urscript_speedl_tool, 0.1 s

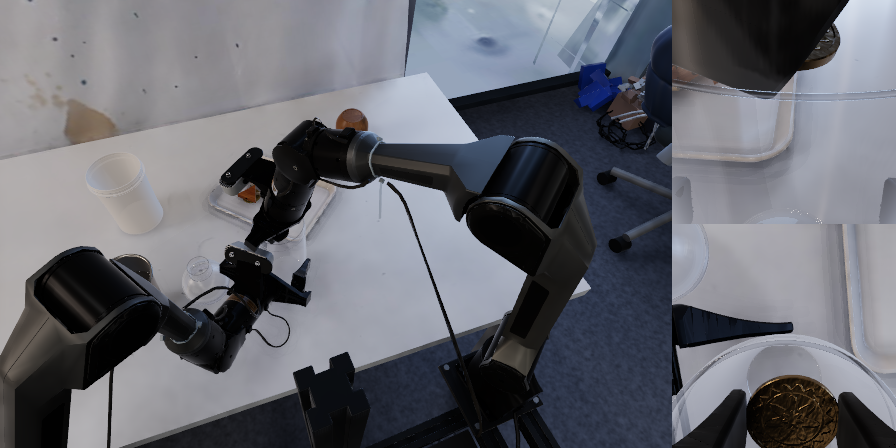R -97 580 420, -26 95 17, 54 0 84, 37. L -94 665 411, 36 34 87, 92 1 -39, 82. Camera 718, 0 81 59, 100 0 0

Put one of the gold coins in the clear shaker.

speedl(in_tool([0.004, -0.006, -0.004, 0.00, 0.00, 0.00]), a=5) # right
rq_move(121) # right
speedl(in_tool([-0.012, -0.001, -0.006, 0.01, -0.04, -0.03]), a=5) # left
rq_move(71) # left
